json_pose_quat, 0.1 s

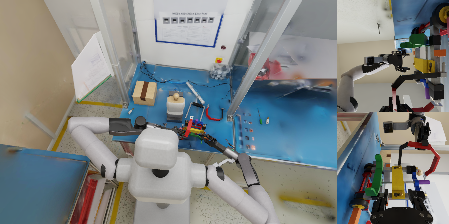R 277 -233 129, 55 84 0, 0 0 100, 47. L 237 -104 203, -14 -98 -12, 99 -14 3, 7. Camera -199 -34 1173, 52 3 -85, 7 -100 1
{"right": {"position": [0.277, -0.233, 0.129], "rotation": [0.201, 0.204, 0.676, 0.679], "gripper": 0.047}, "left": {"position": [0.237, -0.104, 0.203], "rotation": [0.443, 0.572, 0.482, -0.494], "gripper": 0.007}}

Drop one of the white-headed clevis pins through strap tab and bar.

{"right": {"position": [0.277, -0.234, 0.129]}, "left": {"position": [0.237, -0.107, 0.200], "rotation": [0.443, 0.572, 0.481, -0.495], "gripper": 0.000}}
